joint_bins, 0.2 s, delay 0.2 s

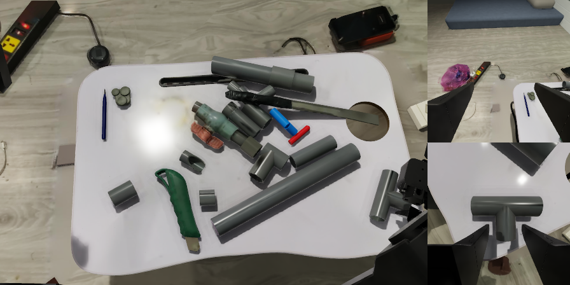R joints -54 115 78 -65 -15 -125, 218 -459 28, 9 32 -94, 93 -36 -3, 46. L joints 1 70 75 -43 0 -1, 357 235 301, 79 1 -61, 2 -100 1, 86. Camera 28 -117 840, 34 0 -94, 1 -100 0

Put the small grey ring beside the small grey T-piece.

148 96 108 124 130 140 137 128 128 128 128 128 128 255
